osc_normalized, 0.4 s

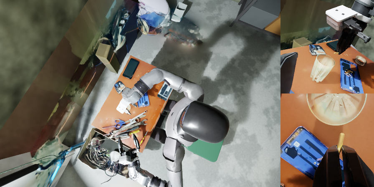R 285 7 102, 0 5 -100, 99 -15 -1, 3. L 201 193 191, 65 -76 -1, -71 -62 34, 77. Camera 173 94 933, 9 -19 -98, -90 -44 0

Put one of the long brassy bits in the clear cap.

[0.002, 0.185, 0.138, -0.049, 0.019, 0.085, 1.00, 0.000, 0.000, 0.000, 0.000, 0.000, 0.000, -0.92]
